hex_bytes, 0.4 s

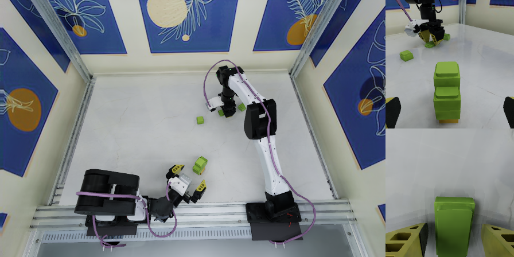R 152 838 598, 0 100 -1, -31 1 95, 49. L -10 752 243, 59 11 80, 80 1 -60, 92. Camera 851, -1 86 51, 100 1 0

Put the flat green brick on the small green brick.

8058027FC7F080E809CD8800800800800800800000
